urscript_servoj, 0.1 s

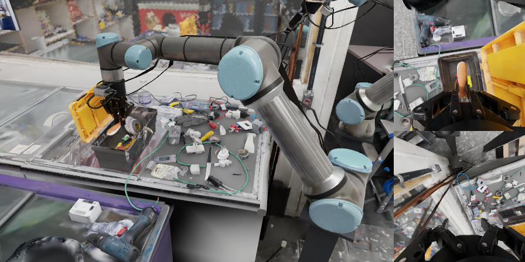R joints 76 -125 111 -105 -83 -11, 379 -231 418, 50 0 -87, 2 100 1, 88. L joints 91 -47 52 -95 -89 -280, 773 461 168, 0 2 -100, 98 19 0, 23. Camera 26 1079 708, 46 -71 -53, -84 -54 0
servoj([1.3193, -2.1879, 1.9397, -1.8288, -1.4486, -0.1945]) # right
rq_move(0) # right
servoj([1.5899, -0.8258, 0.9145, -1.6534, -1.5514, -4.8819]) # left
rq_move(188) # left

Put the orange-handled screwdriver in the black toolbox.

servoj([1.5846, -0.8185, 0.9567, -1.7004, -1.5372, -4.8955]) # left
rq_move(255) # left
